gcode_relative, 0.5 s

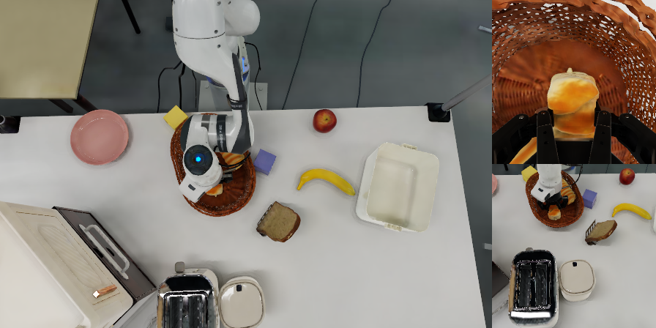R 486 -4 21, 0 0 -100, 15 -99 0, 48. Camera 658 117 1150, -21 -1 -98, -4 100 0

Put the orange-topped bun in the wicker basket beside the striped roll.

G91 G1 X-0.2 Y0.3 Z-0.4 A0.0 B0.0 C0.0 S7.1
